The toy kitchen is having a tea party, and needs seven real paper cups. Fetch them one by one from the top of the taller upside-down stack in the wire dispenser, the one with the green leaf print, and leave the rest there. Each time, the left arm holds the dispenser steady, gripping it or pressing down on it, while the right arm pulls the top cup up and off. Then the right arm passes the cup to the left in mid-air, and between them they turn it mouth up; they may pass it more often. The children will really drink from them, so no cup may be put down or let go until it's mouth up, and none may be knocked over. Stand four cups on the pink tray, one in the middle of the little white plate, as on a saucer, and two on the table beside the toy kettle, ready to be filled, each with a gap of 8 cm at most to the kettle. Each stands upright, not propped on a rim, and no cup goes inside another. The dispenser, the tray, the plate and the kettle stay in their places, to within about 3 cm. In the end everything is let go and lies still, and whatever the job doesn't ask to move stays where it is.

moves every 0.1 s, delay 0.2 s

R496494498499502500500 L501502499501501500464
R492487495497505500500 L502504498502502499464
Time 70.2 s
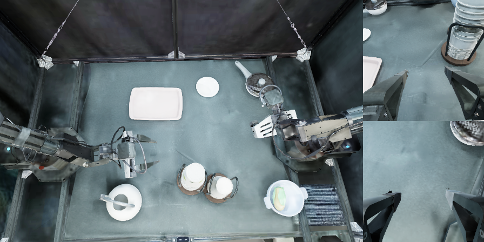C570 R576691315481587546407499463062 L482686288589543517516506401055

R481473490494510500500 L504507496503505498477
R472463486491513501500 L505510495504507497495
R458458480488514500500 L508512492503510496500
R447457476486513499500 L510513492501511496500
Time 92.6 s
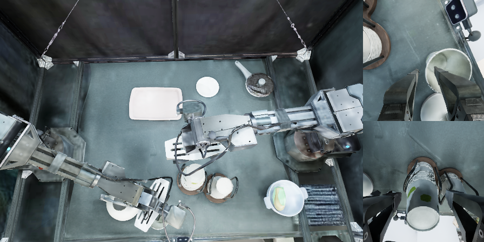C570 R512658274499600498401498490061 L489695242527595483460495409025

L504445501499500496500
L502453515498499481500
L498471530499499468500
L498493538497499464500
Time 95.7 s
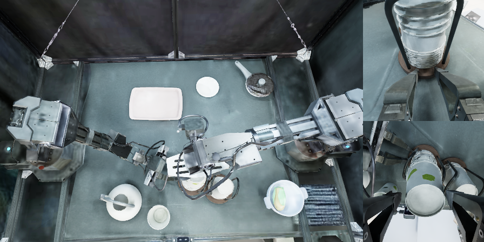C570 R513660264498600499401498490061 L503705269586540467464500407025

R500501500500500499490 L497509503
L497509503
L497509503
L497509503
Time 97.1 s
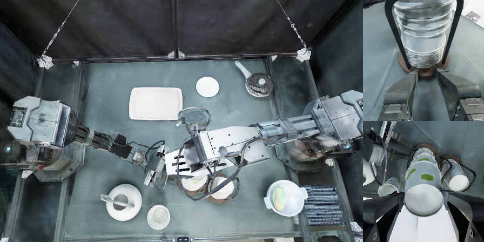C570 R513641264490599497401489490049 L503705269586540467464500407025

R500492528494504540500 L492479510499497498500
R500502529496504541500 L490463515496496493500
R500506527497503541500 L489446524494493487500
R501508527499503540500 L487437529492491484500
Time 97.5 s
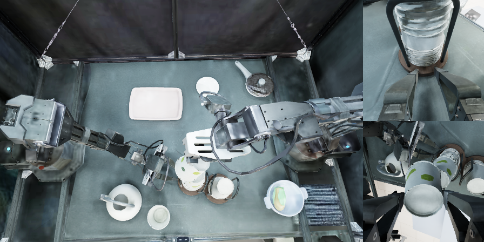C570 R512638271446583489416446498049 L500698272587537468466499406025

R501508526500504539500 L485432532492489481500
R500508525501504539500 L484431534493489479500
R500508523501503537500 L483431534494489478500
R501508522502503536500 L482432534495489478500
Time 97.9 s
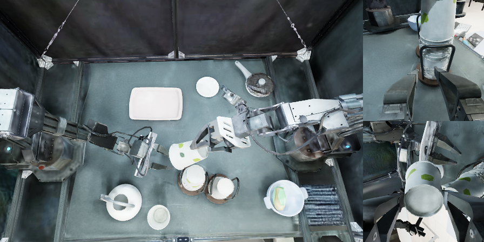C570 R512640278416554490446416503049 L495678280595517475475498403025

R502507521502504534500 L483433533496490478500
R502505520503504532500 L484436532497490479500
R502506518504504528500 L487441531498490481500
R502507516504504524500 L490446528498491482500
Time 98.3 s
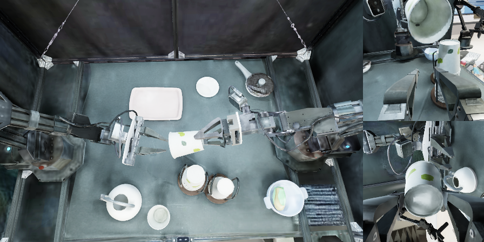C570 R511642284401514493486401506048 L489655291599490486486500401025

R502507513503504519500 L500456525499492484500
R502507512503504515500 L510462522499493486500
R501507510503503510500 L522477515500495491500
R501506509503503507500 L529493509500497496500
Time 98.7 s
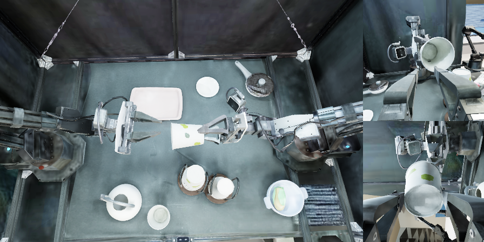C570 R511642288401488496512401505048 L488638298596471495495500400025

R501506508502502503500 L528502504
R501506506 L525503501
R501506505 L519502500
R501506505 L514501500
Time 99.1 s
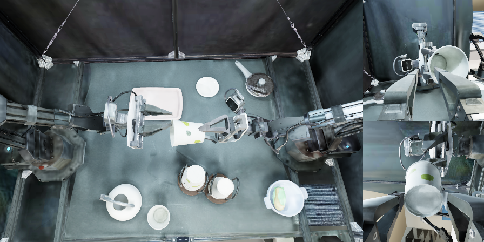C570 R510642289402481497519402504048 L496637301595468498497500400025

R501505504 L508501499
R501505504 L504500500
R501505504 L503500500
R501505504 L502500500
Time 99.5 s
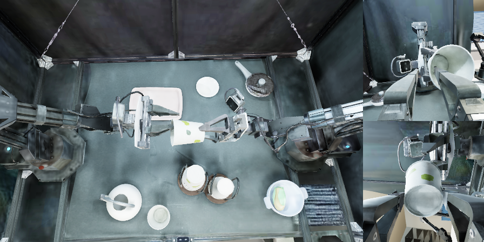C570 R510643289402481497519402503048 L499638301595468497497500400025

R501505504 L502500500
R501505504
R501505504
R500505504
R500505504
R501505503
R501504503
R501503503
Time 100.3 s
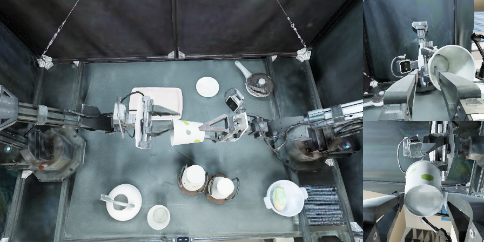C570 R511643290402482497518402503048 L500638301595468498498500400025

R501503503
R501503503
R501503503
R501503503
R500502503
R500501502
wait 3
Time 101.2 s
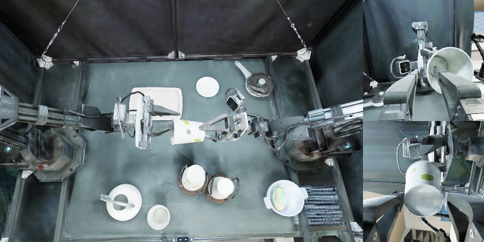C570 R511644290402482498518402503048 L500638301595468498498500400025

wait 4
L500500500500500500475
L500500501500500500475
L500500500500500500487
hold
hold
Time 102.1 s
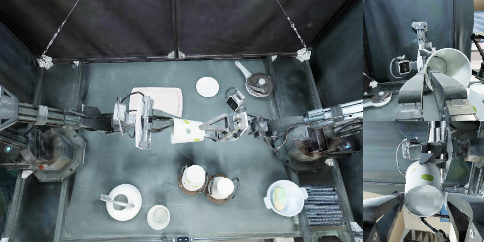C570 R511644291402482498518402503048 L500638301595468498497500400001

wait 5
R500500500500500500514
R500500500500500500513
R500500500500500500509
hold
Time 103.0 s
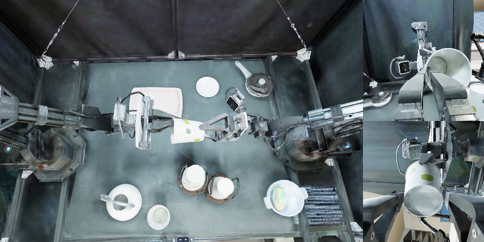C570 R511644291402482498518402502059 L500638301595468497497500400001

hold
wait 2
R508501500
R516502499
R523505498500500496500 L496501505501497503499
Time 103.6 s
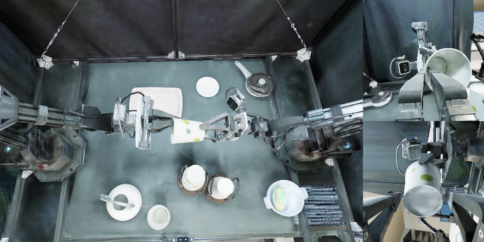C570 R511644291402483498517402502060 L500638301595468497497500400001

R527506496499500491500 L492502509501495507499
R517509494499499481500 L496508524501490516499
R506510491499497474500 L501516539500485523499
R496510491499497469500 L512525557498481529499
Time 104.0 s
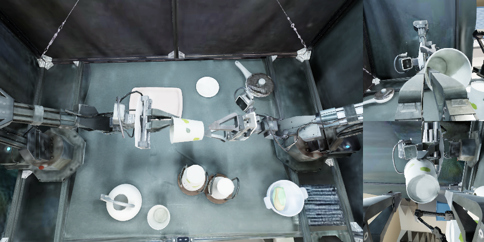C570 R519647290400493499507400503060 L499639303597476501502501400001

R492507490498497467500 L521527566497479532499
R489506489498498464500 L527529570495480534499
R487506488498498462500 L529530571492481534499
R485506488499498460500 L530533569489483534499
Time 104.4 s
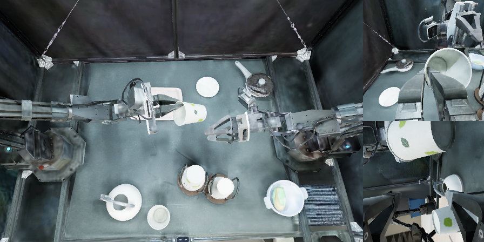C570 R518652287408540496460408502060 L506650326594520526526503403001

R485507488499497458500 L530532568488484533499
R485507486500497456500 L529532567486486532499
R486507485501497456500 L528532567486487531499
R489507483501497459500 L526532563484489528499
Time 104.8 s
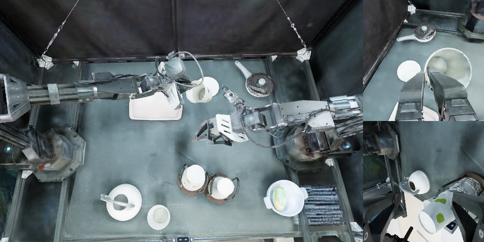C570 R514656284436577495423436500060 L516662346576556534540502408001

R491506483501498462500 L524532559484491525499
R495505481502497469500 L519530548487494520499
R499506478502497474500 L515528538489496515499
R501503480501497481500 L509525524494498508499
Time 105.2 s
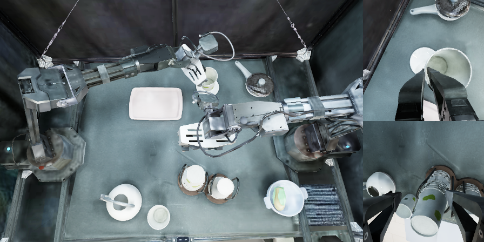C570 R512660279480598496402480494060 L525677367549583527550499413001

R501501484501498487500 L504524514497499503499
R500496491501499494500 L502515508
R500494493 L502507505
R500492496 L501498505
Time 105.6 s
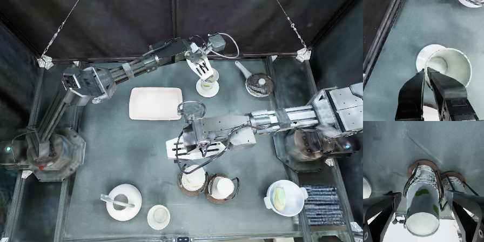C570 R513663274500600499401500489060 L527691372541589521551497414001

R500492497 L499495504
R500492497 L498493504
R500492497 L498492504
R500492497 L498492504
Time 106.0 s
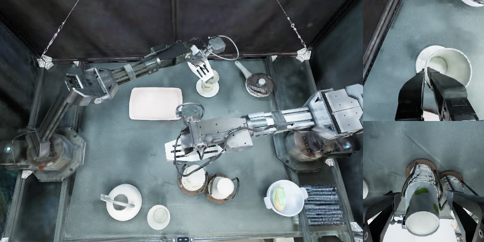C570 R512663274500600499401500489060 L528692372541588522551497414001

R500493498 L498492504
R500494499 L498492504
R500495500 L499492504
R500496500 L499492504
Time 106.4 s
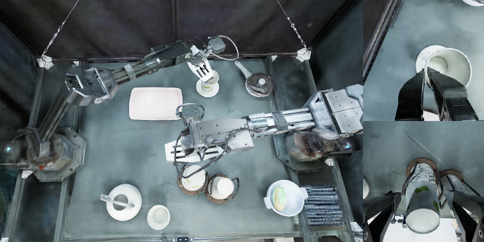C570 R512662273500600499401500489060 L527692372541588522551497414001

R500496500 L500492502
R500496500 L501492500
R500496500 L501492500
R500496500 L501492500
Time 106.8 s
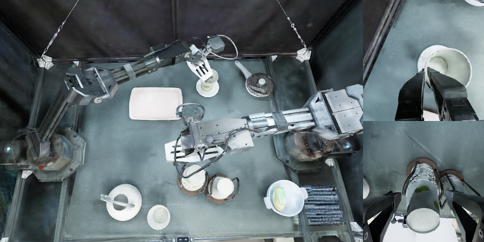C570 R512662273500600499401500489060 L527692373541588522551497414001

R501497500 L501492500
R501497500 L501492500
R501497500 L501492500
R501497500 L501493500
R501497500 L501493500
R501497500 L501494500
R501497500 L500497500
R500498500 L500498500
R500498500
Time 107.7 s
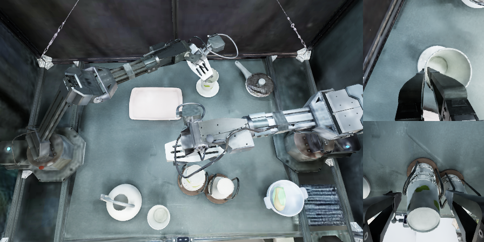C570 R512662273499600499401499489060 L527690373542588522551497414001

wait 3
L501502499
L503503498
L503506498
L503509498
L503512498
L502514497
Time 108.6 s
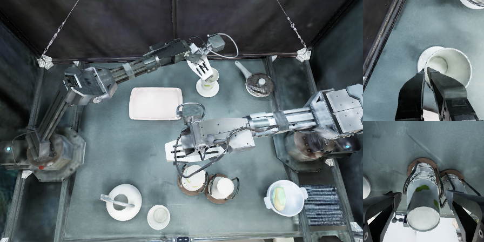C570 R512661273499600499401499489060 L528690373543587523551497414001

L500517497
L500519496
L500520496
L500521496
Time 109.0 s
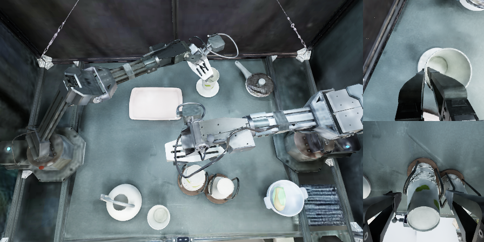C570 R512661273499600499401499490060 L528691373543587523551497414001

L500522496
L500522496
L500524496
L500525496
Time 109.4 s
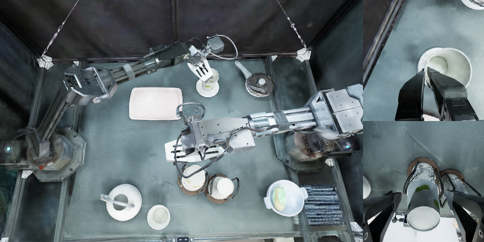C570 R512661273499600499401499490060 L528693373544587524551497414001

L499526496
L499527496
L500500500500500500499
L500500500
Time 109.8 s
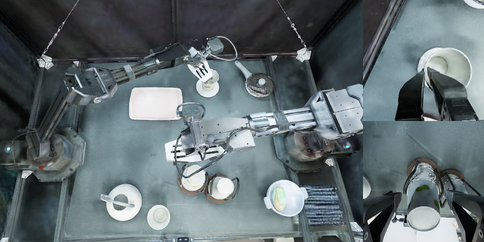C570 R512661273499600499401499490060 L528694374544586524552497414001

L499502500
L499503500
L500502499500500500525
L500502500500500500525
L500502500500500500518
hold
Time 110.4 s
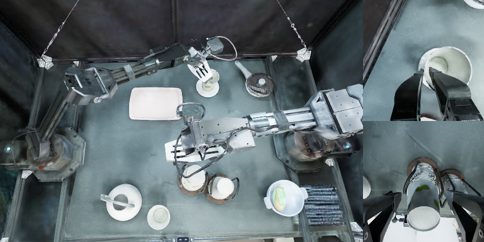C570 R512661273499600499401499490060 L528694374544586524552497414023

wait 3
L499494500
L499486499
L497467497
L497450496
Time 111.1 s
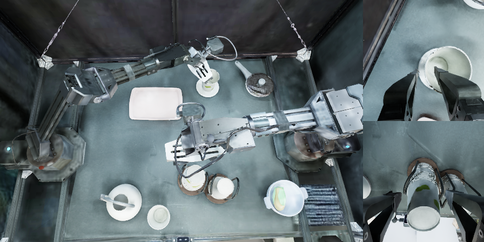C570 R512661273499600499401499490060 L527692373544587523552497414025

R501501495 L486454481505502496500
R501502489 L474467465509503494500
R502505482 L465487448511506492500
R502507479 L460502436511510492500
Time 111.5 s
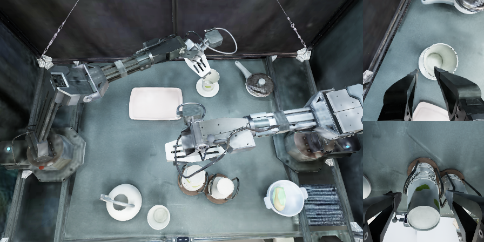C570 R512661272499600499401499490060 L522679370547584528551500414025

R502508480 L457512432510513492500
R503508483 L454516434509514492500
R503509488 L456519434508515491500
R502509492 L459521431506517490500
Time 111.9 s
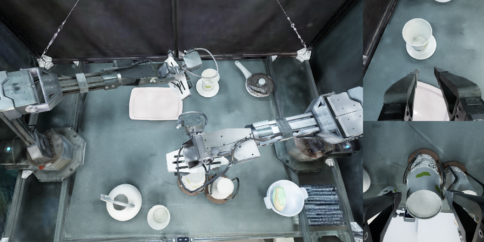C570 R513661265497600498401497490060 L506678344561572531538508408025

R501509496 L464522427505520490500
R501509498 L467523425503521491500
R501509500 L474523426501522492500
R501509500 L479525427499522492500
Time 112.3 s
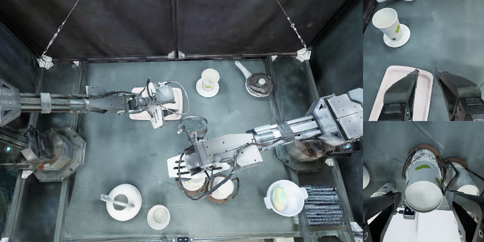C570 R513661263497600498401497489060 L495681320577560520518510402025

R501509500 L485525430498522493500
R501509500 L489524431497522495500
R501509500 L493525435495520496500
R501509500 L495530439494519498500
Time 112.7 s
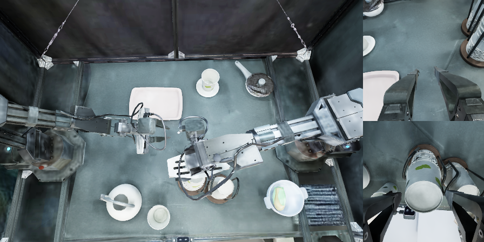C570 R513661263497600498401497490060 L492683299586550502496510401025

R501508500 L498531445494518499500
R501505500 L499533449494517501500
R500503500 L506534458494513501500
R501503500 L513534465494511502500
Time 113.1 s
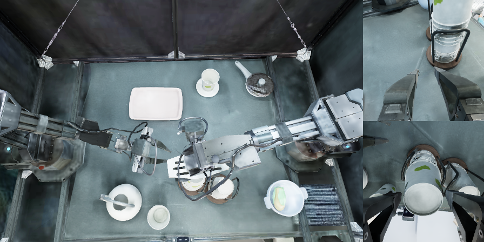C570 R513663263499600499401498490060 L494689278588543478474505404025

R500503500 L519532474496508502500
R500502500 L521532481497505502500
L516534486498503503500
L511535489499502503500
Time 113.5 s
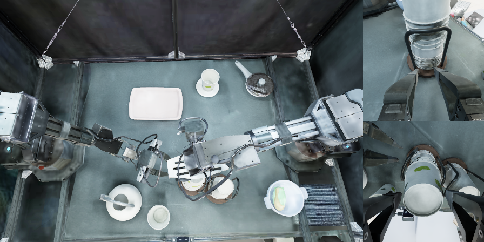C570 R513663263499600499401499490060 L500695272586540469466501406025

L504533494500501503500
L499531496500501503500
L496527497499501503500
L495524498500501504500
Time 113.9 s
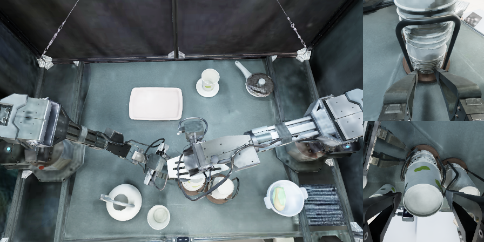C570 R513663263499600499401499490060 L503701270586540468465501406025

L495519499500500504500
L496517499500500504500
L495517498500501504500
L496517498500501503500
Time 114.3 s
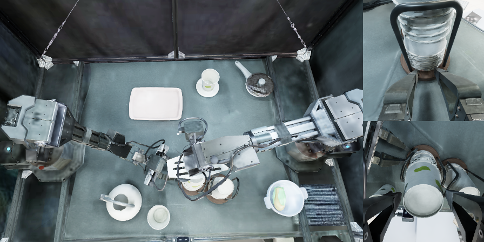C570 R513664263499600499401499490060 L503703270586539467464500407025

L496516499500500503500
L496517499500500504500
L495517499500500504500
L495516499500500504500
L495517499500500504500
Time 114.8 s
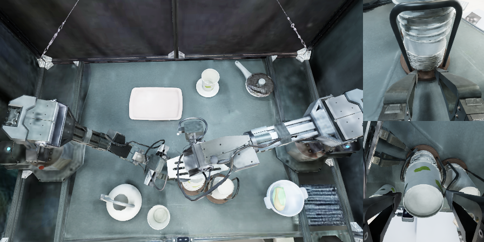C570 R513664263499600499401499490060 L503703269586539467464500407025

L495517499500500504500
L495517499500500504500
L495517498500501504500
L495517498500501504500
L495517499500500504500
L495517499500500504500
L495517499500500504500
L495517499500500504500
L495517499500500504500
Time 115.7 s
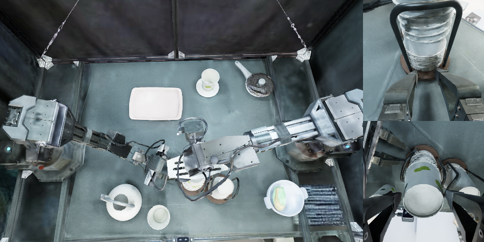C570 R513664263499600499401499490060 L503703270586539468465500406025

L495517499501500504500
L495517499501501504500
L495517498500501504500
L495517498500500505500
L495517499500500504500
L495517499500500504500
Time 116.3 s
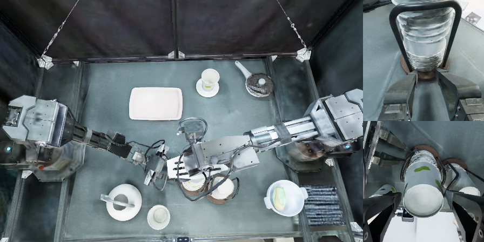C570 R513664263499600499401499490060 L503703270586539467464501407025

L495516498500500504500
L495517498500500505500
L495517498500501504500
L495516498500501504500
L495516498500500504500
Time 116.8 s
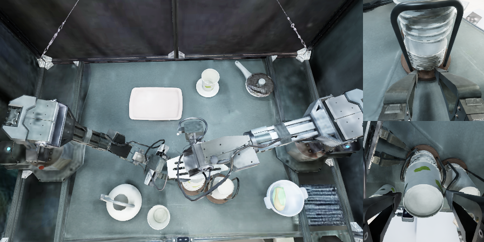C570 R513664263499600499401499490060 L503703270586539467464501407025

L496516499500500504500
L495516498500500504500
L495516498500500504500
L495516498500501504500
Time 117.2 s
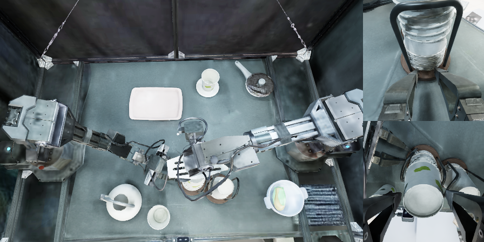C570 R513664263499600499401499490060 L503703270586539468465501406025

L495516498500501504500
L495516498500501504500
L496516499500500504500
L496516499500500504500
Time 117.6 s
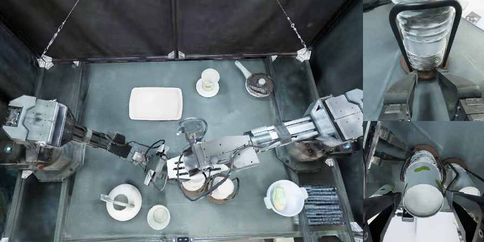C570 R513664263499600499401499490060 L503703269586539467464501407025

L496523499500500504500
L495530499500500504500
L495528499500500504500
L496522499500500504500
L495522499500500505500
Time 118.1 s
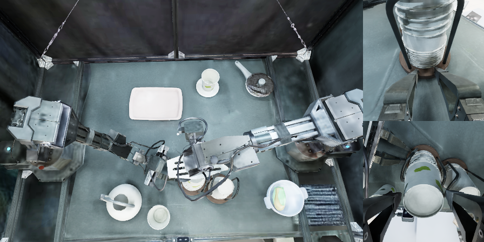C570 R513664263499600499401499490060 L503705269587538467464501407025

L494522499501500506500
L494522499501500506500
L494522499501500506500
L493522500501500506500
L493522500501500506500
R500500500500500501484 L493522500501500506500
R500500500500501501484 L493522499501500506500
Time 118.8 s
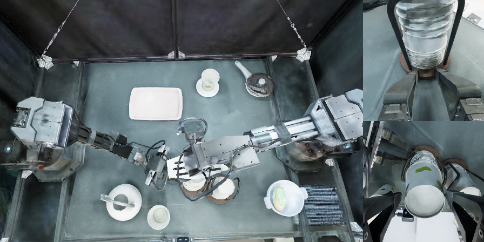C570 R513664263499600499401499490058 L504704269587537467464501407025

R501500500500500500490 L493522499501500506500
R502500500500500500495 L492522499501501506500
R502500500500500500495 L493522499501501506500
R502500500500500500495 L493522500501500506500
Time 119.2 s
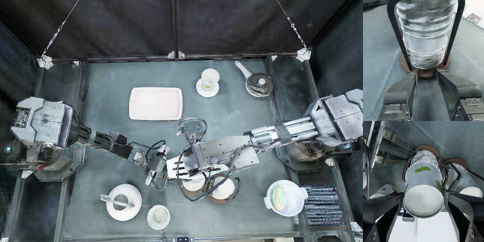C570 R513664263498600499401498490049 L504704269587538467464501407025

R502500500500500500505 L492522499500500506500
R502500500 L492522499500500506500
R502492500 L492523499501500506500
R502484500 L492523499501500506500
R502467500 L492523500501500506500
R501454500 L492523499501500506500
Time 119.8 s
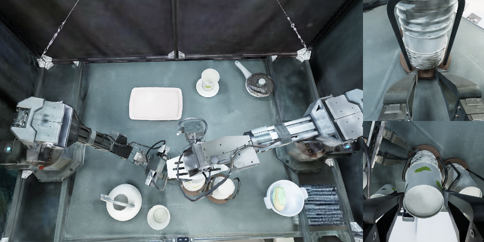C570 R513660263499600499401499489049 L504704269587538467464501407025

R501444504498502507500 L492523499501500506500
R502440508497502513500 L492523499501501506500
R502455517495503526500 L492516500500501505500
R502472524494504536500 L492508500500500504500
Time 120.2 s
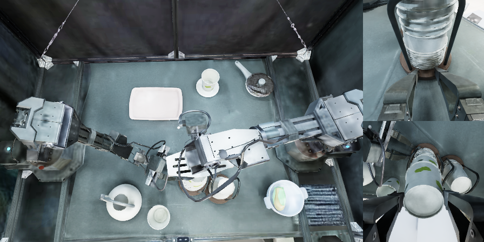C570 R513646263493600498401493489049 L504704269587537468465501406025

R499490530494505541500 L490491504499499501500
R500500530495504541500 L489475508498498498500
R500506529497504540500 L486460517495495494500
R501507528498504539500 L483452525494493492500
